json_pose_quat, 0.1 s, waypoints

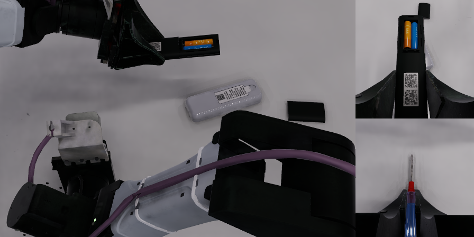R 237 134 20, 96 6 -28, 7 -100 3, 13. L 362 30 139, 0 -97 -26, -100 -1 1, 40. Camera -124 7 696, 53 -1 -85, -2 -100 0
{"right": {"position": [0.237, 0.134, 0.020], "rotation": [0.009, -0.798, -0.039, -0.601], "gripper": 0.013}, "left": {"position": [0.362, 0.030, 0.139], "rotation": [0.433, 0.566, -0.556, 0.429], "gripper": 0.040}}

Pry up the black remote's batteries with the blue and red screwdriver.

{"right": {"position": [0.234, 0.132, 0.016], "rotation": [0.011, -0.795, -0.034, -0.606], "gripper": 0.000}, "left": {"position": [0.363, 0.030, 0.138], "rotation": [0.434, 0.567, -0.556, 0.426], "gripper": 0.000}}
